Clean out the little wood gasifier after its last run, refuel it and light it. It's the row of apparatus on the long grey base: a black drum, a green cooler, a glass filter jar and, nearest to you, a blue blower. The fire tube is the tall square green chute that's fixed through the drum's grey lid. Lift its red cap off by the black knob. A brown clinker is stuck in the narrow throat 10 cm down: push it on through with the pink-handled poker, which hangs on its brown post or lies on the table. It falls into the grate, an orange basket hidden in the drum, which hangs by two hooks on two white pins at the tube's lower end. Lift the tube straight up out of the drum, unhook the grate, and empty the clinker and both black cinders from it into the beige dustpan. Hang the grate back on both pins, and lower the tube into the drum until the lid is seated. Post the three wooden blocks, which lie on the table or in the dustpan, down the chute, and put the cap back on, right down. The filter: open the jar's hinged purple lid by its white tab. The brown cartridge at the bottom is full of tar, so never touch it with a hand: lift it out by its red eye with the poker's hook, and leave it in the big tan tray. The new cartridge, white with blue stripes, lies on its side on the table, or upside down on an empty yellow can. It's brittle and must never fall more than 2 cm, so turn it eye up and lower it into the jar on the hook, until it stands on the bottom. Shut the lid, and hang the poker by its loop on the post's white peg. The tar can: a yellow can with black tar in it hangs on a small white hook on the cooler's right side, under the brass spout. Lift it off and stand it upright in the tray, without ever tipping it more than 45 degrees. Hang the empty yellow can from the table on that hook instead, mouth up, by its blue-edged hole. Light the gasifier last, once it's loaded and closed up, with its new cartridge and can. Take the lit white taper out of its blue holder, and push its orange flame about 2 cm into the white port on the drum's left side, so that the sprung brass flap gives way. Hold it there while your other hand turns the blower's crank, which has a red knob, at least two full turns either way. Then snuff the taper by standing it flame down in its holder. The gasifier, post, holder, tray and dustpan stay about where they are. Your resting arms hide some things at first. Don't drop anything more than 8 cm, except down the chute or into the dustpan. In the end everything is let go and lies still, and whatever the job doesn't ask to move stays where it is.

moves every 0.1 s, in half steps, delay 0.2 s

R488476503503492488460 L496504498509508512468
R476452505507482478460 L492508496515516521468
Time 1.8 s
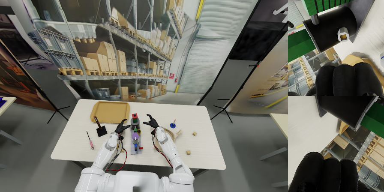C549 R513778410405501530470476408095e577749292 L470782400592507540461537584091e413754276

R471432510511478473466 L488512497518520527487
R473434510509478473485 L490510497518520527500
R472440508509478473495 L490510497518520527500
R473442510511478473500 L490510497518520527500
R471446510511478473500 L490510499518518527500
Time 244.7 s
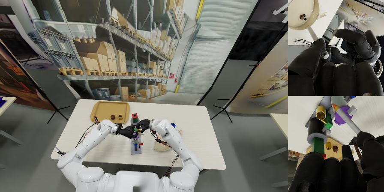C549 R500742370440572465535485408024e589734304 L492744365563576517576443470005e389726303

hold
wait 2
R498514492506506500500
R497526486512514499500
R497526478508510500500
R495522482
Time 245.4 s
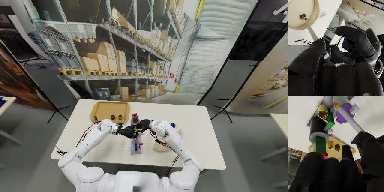C549 R500744370438573471531488406024e590735303 L492744365563576517576443468005e389726304

R493518490
R494518492500502500500
R496512494
R496510494
R494512496
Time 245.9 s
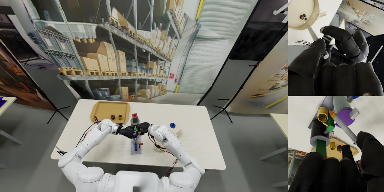C549 R499748368438574475528491404024e591738299 L492744365563576517576444468005e389726304

R494514494
R494512494
R496508496
R498504498
hold
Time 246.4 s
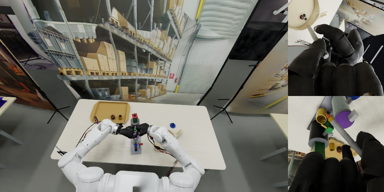C549 R498751367438574475528491404024e591738298 L492744365563576517576444468005e389726304

hold
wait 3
R500500500502500502480
R500500500502500502480
R502500500500500500495
hold
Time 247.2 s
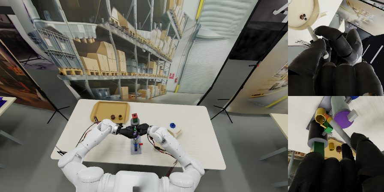C549 R497751367437573475528491404010e591739297 L492744365563576517576444468005e389726304

hold
hold
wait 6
L500500500500500502524
L500500500500500502524
L500500500500500500513
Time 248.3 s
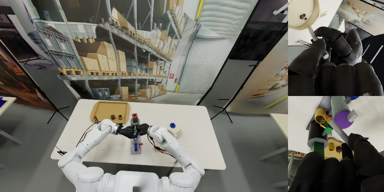C549 R498751367437573475528491404007e591739297 L493744365563576517576444468008e390726304

hold
hold
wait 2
L486486495
L473470491
L467460490
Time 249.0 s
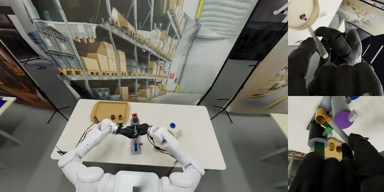C549 R498751367437573475528491404007e591739297 L492743365563576517576444468024e389725304

L469462490
R525508513504512504500 L482478493
R550514529509526510500 L494494496
R541516518504520506500
R541518514504520506500
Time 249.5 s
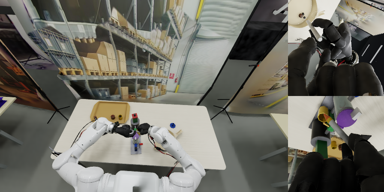C549 R501751369434572481522495403007e592739295 L486736363563576517576444468024e385721301

R550516525509528510500
R539518516504520506500
R537518514502520508500
R550514527509528512500
R539516516504520506500
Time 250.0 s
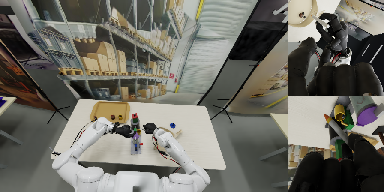C549 R511755375427569499503502400007e596740284 L486736363563576517576444468024e385721301

R541520516502520506500
R554518527509528510500
R539518518504520506500
R539522516502520506500
R552516529507528510500
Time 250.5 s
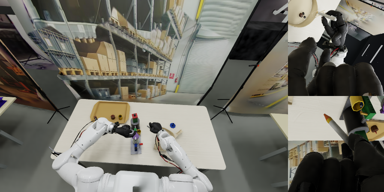C549 R523758381424562521480508402007e597741275 L486736363563576517576444468024e385721301

R539518518502520508500
R537518516504520508500
R550518527509530512500
R537520518502520508500
R537520518502520508500
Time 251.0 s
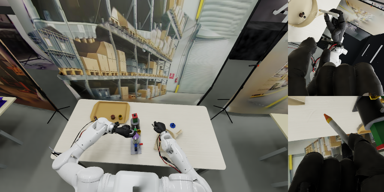C549 R534760388427554542459513410007e595744270 L486736363563576517576444468024e385721301

R552516529509528510500
R537518518504520508500
R535518516504520508500
R552518527509530512500
R537520518504520508500
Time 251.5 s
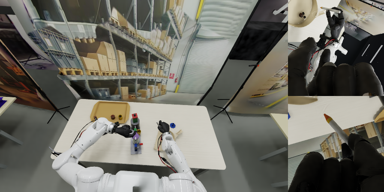C549 R543763393432547555444515418007e590747267 L486736363563576517576444468024e385721301

R535520518502520508500
R552516529509528512500
R535516520504520508500
R537516522504520508500
R552514531509528512500
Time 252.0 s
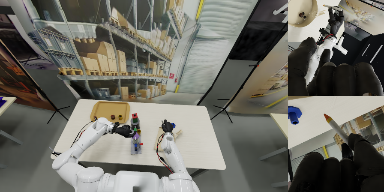C549 R554767399442538572427515433007e582752267 L486736363563576517576444468024e385721301

R537514520505520510500
R535514520504522508500
R552514531509530510500
R535516522505520510500
R535514522507520510500
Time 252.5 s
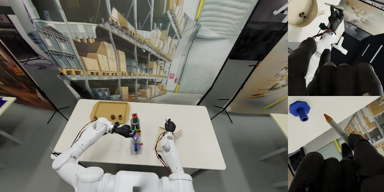C549 R564769405456529585414513450007e574755270 L486736363563576517576444468024e385721301

R552514531511528511500
R533514522504520508500
R535514522504520508500
R552516529509528512500
R535514522505520510500
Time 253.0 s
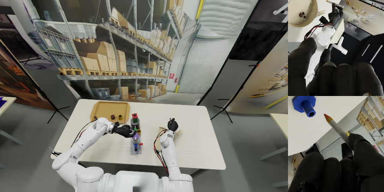C549 R576773412473520594405509471007e564757277 L486736363563576517576444468024e385721301

R529510522504518508500
R535512522506520508500
R533514524507520510500
R521510515504512506500
R513514509502508504500
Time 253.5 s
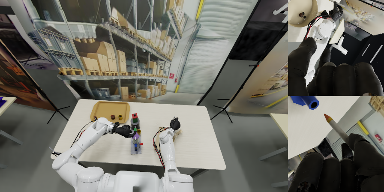C549 R586776417490513599401504490007e557756286 L486736363563576517576444468024e385721301

R512520507502506504500
R508520508500506504500
R508516506500506502500
R506514506
R506516504502504504500
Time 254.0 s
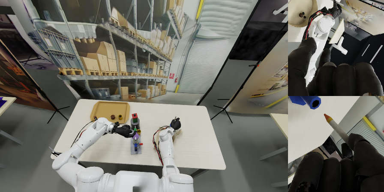C549 R588779419495512599400502495007e555754291 L486736363563576517576444468024e385721301

R506516504502504504500
R504516504500504504500
R504508502
hold
hold
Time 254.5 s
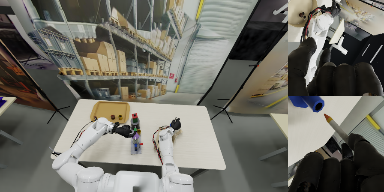C549 R590782420498510599400501498007e554753294 L486736363563576517576444468024e385721301

hold
R498510500
R496516500502502500500
R498526500
R498532500
R500522500
